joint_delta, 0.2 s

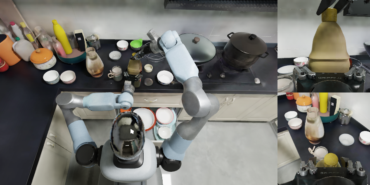R joints -80 -76 54 69 123 -33 -55, 585 -7 295, 37 62 -70, 87 -50 2, 64. L joints 145 59 -126 -120 -100 6 -81, 593 -14 169, 98 -16 -9, -16 -99 0, 86. Camera -157 -27 980, 55 -2 -83, 1 -100 3

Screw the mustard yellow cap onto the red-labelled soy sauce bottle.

R486529506512496550490501 L506410493477503519656460
